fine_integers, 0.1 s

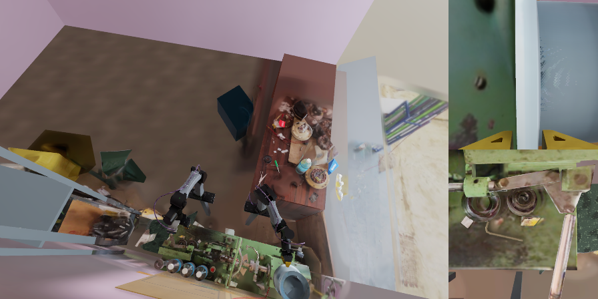R 275 -272 310, 47 0 -88, 1 -100 0, 93. L 336 427 254, 98 18 0, 0 0 100, 10. Camera 361 44 1713, -42 -10 -90, -23 97 0
27534,-27183,30965,-30471,-81,-7545,9290,33580,42744,25434,11153,13399,13378,997

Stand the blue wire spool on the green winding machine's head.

27535,-27173,30987,-30467,-92,-7558,9300,33690,42378,25503,11165,13252,13244,0
